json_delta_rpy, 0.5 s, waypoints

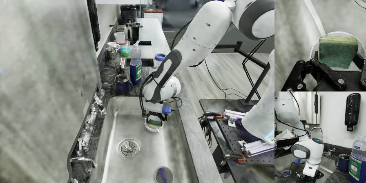R 498 -93 41, -1 22 -98, 96 -28 -7, 80. Camera 583 483 736, 2 -78 -62, -100 -3 0

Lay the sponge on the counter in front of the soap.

{"arm": {"position": {"x": 0.8, "y": 0.6, "z": -1.7}, "rotation": {"roll": 0.1, "pitch": 0.0, "yaw": 0.0}, "grip": 0.46}}
